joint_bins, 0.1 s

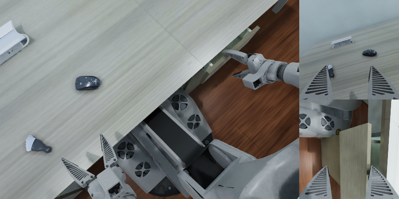R joints -155 -18 34 -136 -53 9 32, 263 -411 -76, 66 0 -75, 75 0 66, 119. L joints 166 38 -21 -167 -23 22 30, 358 259 136, 93 1 -38, -10 -96 -27, 119. Camera 197 134 816, 20 -18 -96, -67 -74 0

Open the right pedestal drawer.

122 128 133 122 133 126 139 253 128 128 128 128 128 128 128 253
